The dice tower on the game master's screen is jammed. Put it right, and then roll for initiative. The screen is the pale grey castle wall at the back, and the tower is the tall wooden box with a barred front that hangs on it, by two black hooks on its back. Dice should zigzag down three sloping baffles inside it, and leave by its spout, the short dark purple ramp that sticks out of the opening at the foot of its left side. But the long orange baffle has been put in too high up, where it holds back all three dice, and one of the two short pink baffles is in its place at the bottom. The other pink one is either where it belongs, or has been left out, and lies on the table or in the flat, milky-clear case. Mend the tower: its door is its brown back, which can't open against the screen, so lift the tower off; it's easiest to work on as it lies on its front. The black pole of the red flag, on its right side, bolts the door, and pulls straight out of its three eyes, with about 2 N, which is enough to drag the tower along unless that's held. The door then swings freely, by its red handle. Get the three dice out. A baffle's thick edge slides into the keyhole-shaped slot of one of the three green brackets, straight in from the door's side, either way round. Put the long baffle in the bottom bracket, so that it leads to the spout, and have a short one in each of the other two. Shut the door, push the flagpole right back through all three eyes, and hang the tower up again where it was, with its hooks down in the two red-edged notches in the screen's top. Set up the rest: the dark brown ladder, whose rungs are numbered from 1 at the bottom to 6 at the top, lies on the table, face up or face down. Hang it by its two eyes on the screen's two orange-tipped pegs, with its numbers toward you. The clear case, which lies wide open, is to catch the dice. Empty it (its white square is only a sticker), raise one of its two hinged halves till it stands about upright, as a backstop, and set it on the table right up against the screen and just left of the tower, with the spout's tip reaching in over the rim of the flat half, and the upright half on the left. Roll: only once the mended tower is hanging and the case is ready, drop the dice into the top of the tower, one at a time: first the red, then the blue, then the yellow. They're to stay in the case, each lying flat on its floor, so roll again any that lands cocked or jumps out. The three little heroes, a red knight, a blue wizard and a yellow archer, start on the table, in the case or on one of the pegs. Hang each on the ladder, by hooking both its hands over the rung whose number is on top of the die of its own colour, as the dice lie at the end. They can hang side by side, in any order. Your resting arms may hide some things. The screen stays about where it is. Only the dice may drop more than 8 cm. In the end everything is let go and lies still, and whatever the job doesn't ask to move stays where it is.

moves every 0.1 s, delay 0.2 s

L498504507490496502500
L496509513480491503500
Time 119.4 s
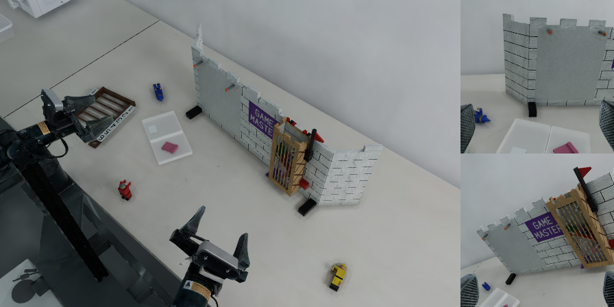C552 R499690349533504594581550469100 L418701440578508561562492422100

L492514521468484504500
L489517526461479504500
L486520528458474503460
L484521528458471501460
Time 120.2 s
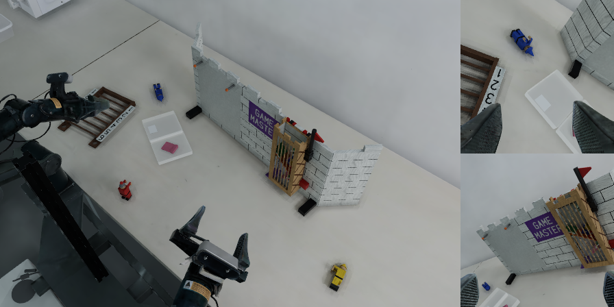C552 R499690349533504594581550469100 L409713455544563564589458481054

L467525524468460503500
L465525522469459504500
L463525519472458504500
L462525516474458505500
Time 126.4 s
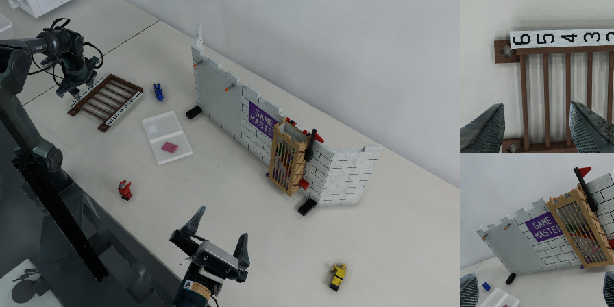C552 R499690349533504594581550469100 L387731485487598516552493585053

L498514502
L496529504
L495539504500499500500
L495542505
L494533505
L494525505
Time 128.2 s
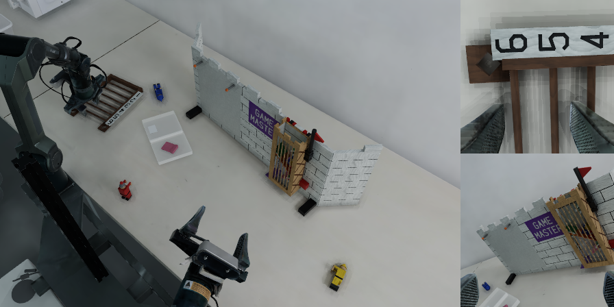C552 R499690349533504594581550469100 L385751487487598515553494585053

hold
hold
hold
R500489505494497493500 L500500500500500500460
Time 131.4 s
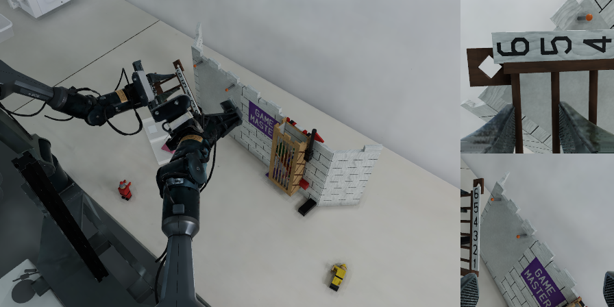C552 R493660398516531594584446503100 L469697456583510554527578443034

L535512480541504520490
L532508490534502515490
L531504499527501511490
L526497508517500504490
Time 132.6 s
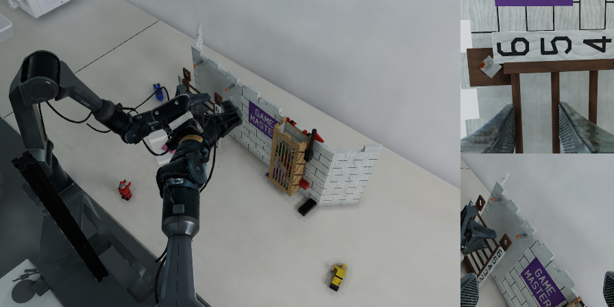C552 R493660398516531594584446503100 L487707452585509552493600494034

L502493501
L500496501
L499497501
L499498500
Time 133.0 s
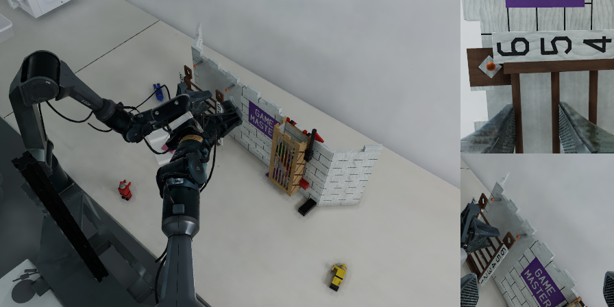C552 R493660398516531594584446503100 L488705453585507552495600495034

hold
hold
hold
hold
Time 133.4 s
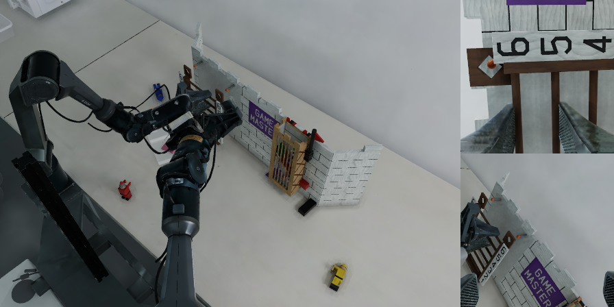C552 R493660398516531594584446503100 L488705453585507553495600495034

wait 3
L502500501
L503500502
L505500503
L506501504
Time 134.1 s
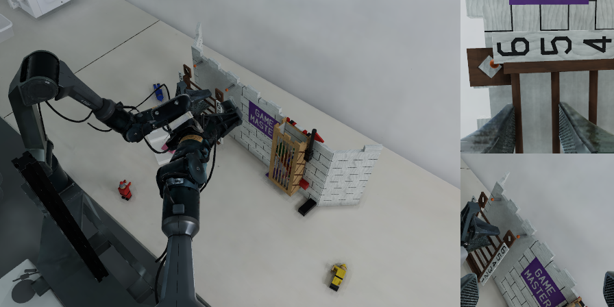C552 R493660398516531594584446503100 L488705453585506553496600495034

L507502504
L506505505
L506508505
L507509504
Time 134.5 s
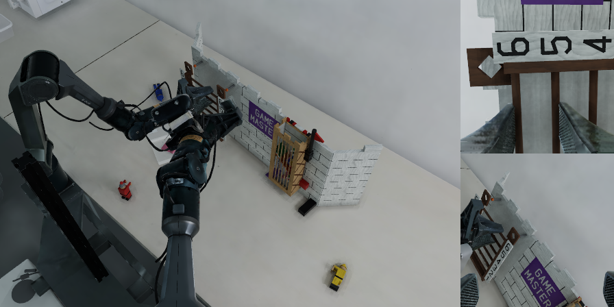C552 R493660398516531594584446503100 L490702454585504553498600496034

L505509503
L504509501
L503509501
L503510500
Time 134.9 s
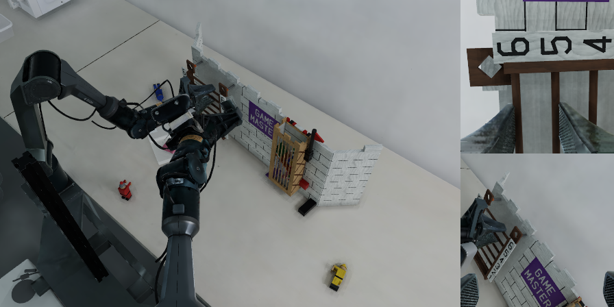C552 R493660398516531594584446503100 L491702455585504553498600496034

L502509500
L502509500
L502507500
L501505500
L500502500
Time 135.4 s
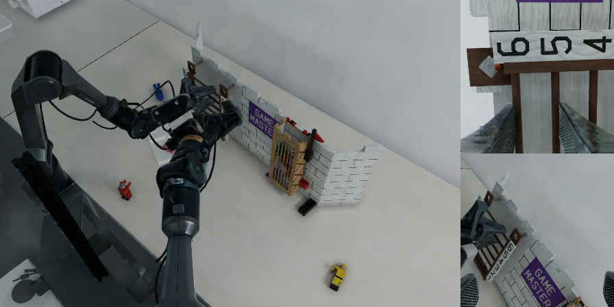C552 R493660398516531594584446503100 L491704455585506553496600495034

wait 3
L501500501
L502500502
L502500503
L503500503
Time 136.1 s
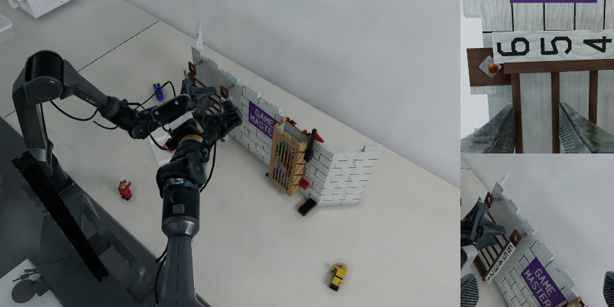C552 R493660398516531594584446503100 L491704455585506552495600495034

L503500503
L503500503
L503500503
L503500503
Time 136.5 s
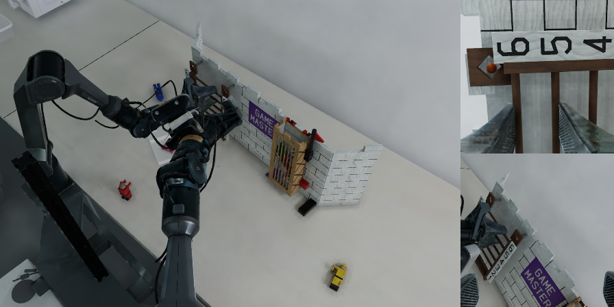C552 R493660398516531594584446503100 L492704456585506552495600495034

L503500503
L503500503
L503500502
L503500502500501499490
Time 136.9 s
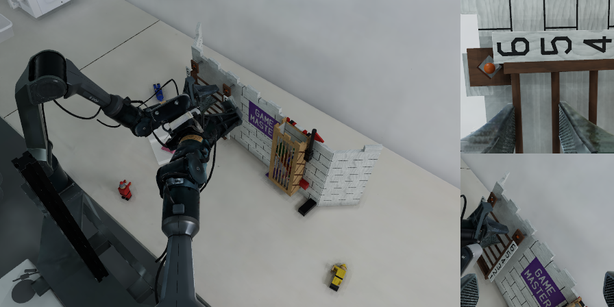C552 R493660398516531594584446503100 L493705457585507552495600496034

L502500502
hold
hold
hold
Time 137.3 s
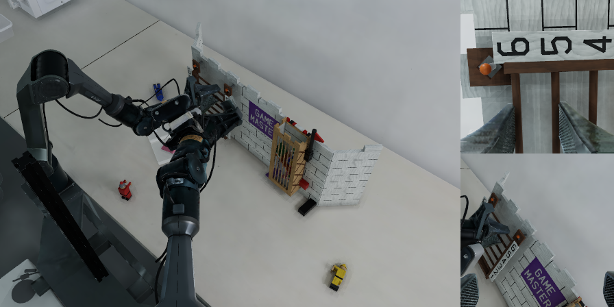C552 R493660398516531594584446503100 L494705458585507552495600496034

hold
hold
L503498502
L505497505
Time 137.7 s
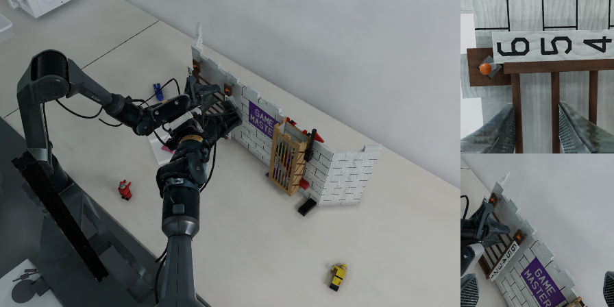C552 R493660398516531594584446503100 L494705458585506552495600496034

L507498507
L508500507
L506504505
L505507503
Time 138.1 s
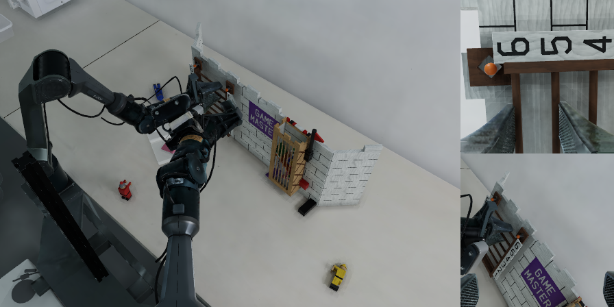C552 R493660398516531594584446503100 L496704460585505552497600496034

L503506502
L501504501
hold
hold
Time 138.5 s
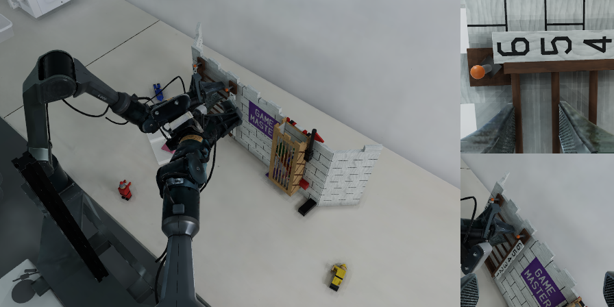C552 R493660398516531594584446503100 L497705461585506552496600496034

hold
L500501500500500500516
L500501500500500500516
L500501500500500500514
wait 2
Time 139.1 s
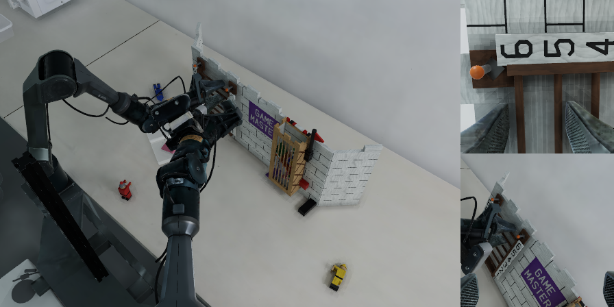C552 R493660398516531594584446503100 L497705461585505552496600496048

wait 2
L491501493
L483502487
L470502476499502501500
L462499467498503501500
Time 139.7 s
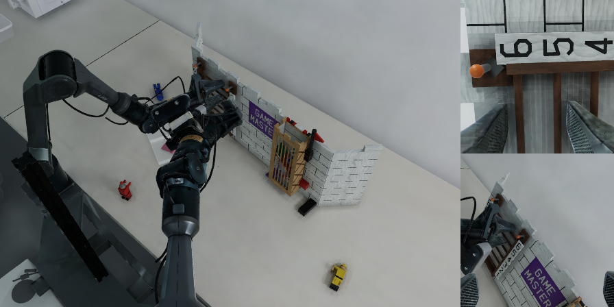C552 R493660398516531594584446503100 L495706460585506552496600496048

L479502449493514503508
L499507435489524505508
L511517424486532510505
L512527416485536516500
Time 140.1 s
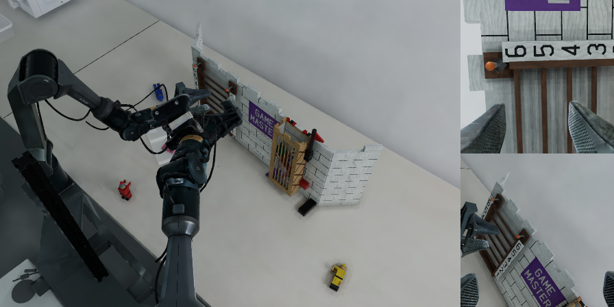C552 R493660398516531594584446503100 L488706447590509542494599491055

L500538418488535525500
L489543423492533531500
L475544451505523536500
L465545476517515539500
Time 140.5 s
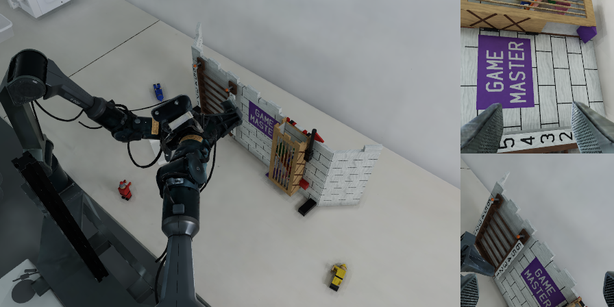C552 R493660398516531594584446503100 L490716422594533502467593483056

L459542506528507538500
L457539525534503536500
L458530540539500532500
L460523549542499529500
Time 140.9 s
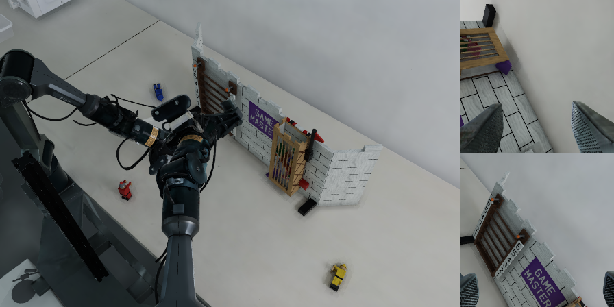C552 R493660398516531594584446503100 L479730418573569502431572509056

L458516551542500528500
L455512549540501530500
L454511537531502530500
L455509528525502530500
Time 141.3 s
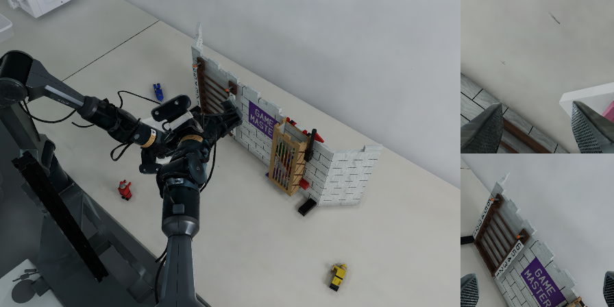C552 R493660398516531594584446503100 L467736432549580533414539534056

L463506519517501524500
L469505513512501520500
L480502508508500512500
L488501504505500508500
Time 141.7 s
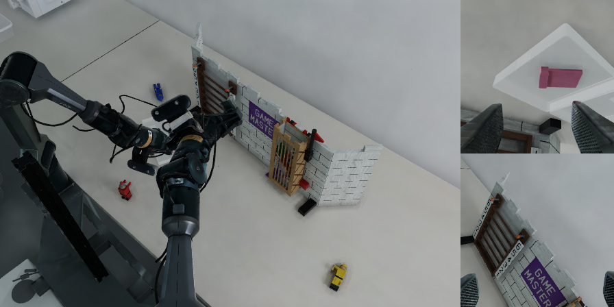C552 R493660398516531594584446503100 L456738439529582549409508541056

L492501502503500505500
L493501502502500504500
L493501502502500504500
L493501502502500504500
